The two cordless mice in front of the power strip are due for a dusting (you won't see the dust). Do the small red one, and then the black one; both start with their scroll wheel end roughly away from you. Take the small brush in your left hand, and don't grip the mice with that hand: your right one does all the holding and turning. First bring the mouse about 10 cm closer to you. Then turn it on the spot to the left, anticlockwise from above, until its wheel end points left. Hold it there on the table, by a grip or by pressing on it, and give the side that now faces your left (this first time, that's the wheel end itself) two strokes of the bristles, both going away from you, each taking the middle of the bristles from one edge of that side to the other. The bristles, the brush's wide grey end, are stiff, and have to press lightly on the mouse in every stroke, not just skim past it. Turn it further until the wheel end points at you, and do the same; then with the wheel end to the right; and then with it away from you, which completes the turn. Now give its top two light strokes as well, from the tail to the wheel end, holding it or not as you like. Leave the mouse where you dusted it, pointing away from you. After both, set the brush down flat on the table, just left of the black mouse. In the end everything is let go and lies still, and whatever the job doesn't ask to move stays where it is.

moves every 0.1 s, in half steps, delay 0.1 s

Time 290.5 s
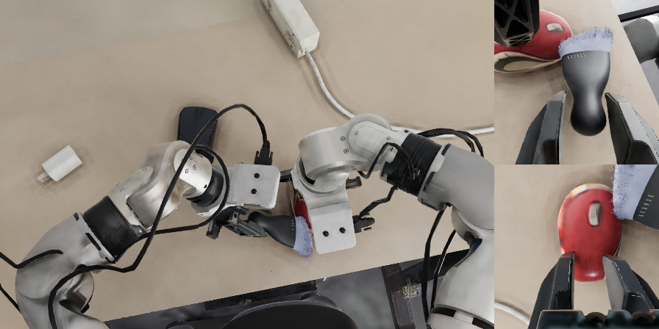C576 R525723295501600504402501479020e563666279 L511723286563574476480486403028e452681263

R500516500 L485500540502490502490
R498516500 L481500550504490501490
R498516500 L485500554506490501490
R498516500 L486500557506488501490
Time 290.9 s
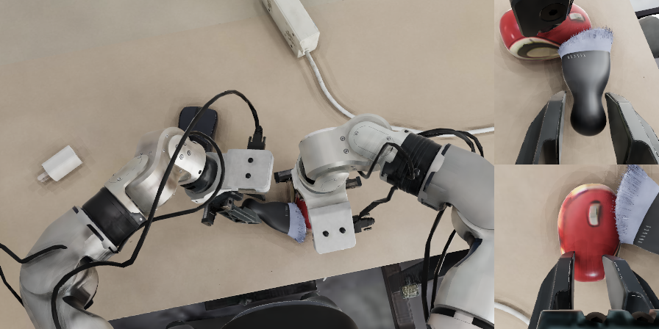C576 R525723295501600504402501479020e563666279 L508724292563574479484485402028e453680265

R500516500 L488498559508488499490
R498516500 L490498557508488499490
R498516500 L494498558508488499490
R498516500 L494496560508486499490
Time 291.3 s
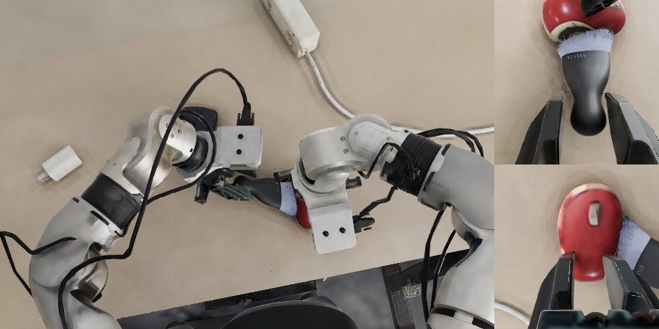C576 R525723295501600504402501479020e563666279 L505724301563576486491489401028e456680267

R500516500 L495496556506490499490
R500514500 L483486536504492499490
R500516500 L468482514
R498516500 L474480468496504497490
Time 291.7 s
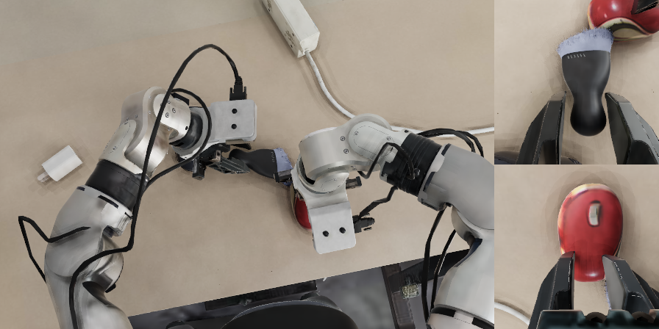C576 R525723295501600504402501479020e563666279 L501723308564577492497492400028e457679268

R498516500 L493480432494514497490
R498516500 L514486409491518495490
R500514500 L525492406491518495490
R500516500 L542510409491518495490
